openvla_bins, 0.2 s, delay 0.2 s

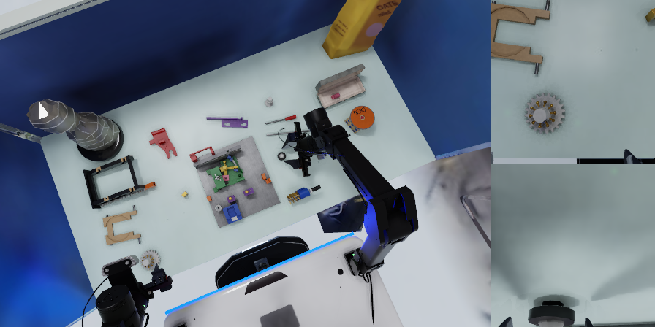R 132 -29 960, -51 20 84, 13 98 -16, 42. L -264 281 741, -16 -30 94, 94 -35 5, 79. Camera 968, 0 -15 -99

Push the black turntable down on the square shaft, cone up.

126 129 130 128 128 128 123 128 128 128 128 128 128 229
